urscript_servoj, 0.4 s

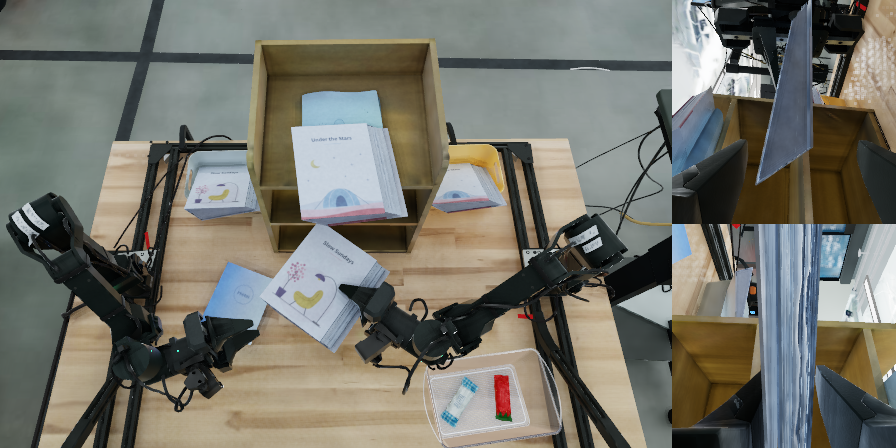R joints 27 107 56 45 63 -85, -69 -2 212, 58 82 -6, 2 5 100, 22. L joints -55 87 25 60 -76 82, -137 171 207, 35 -94 0, -8 -3 -100, 56. Camera -304 10 1029, 41 1 -91, 0 -100 -1
servoj([0.4785, 1.8735, 0.9719, 0.7853, 1.0969, -1.4799]) # right
rq_move(185) # right
servoj([-0.9633, 1.5270, 0.4292, 1.0387, -1.3331, 1.4277]) # left
rq_move(76) # left

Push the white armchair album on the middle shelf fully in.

rq_move(255) # right
servoj([-0.9391, 1.5795, 0.4497, 1.1466, -1.3269, 1.5290]) # left
rq_move(80) # left
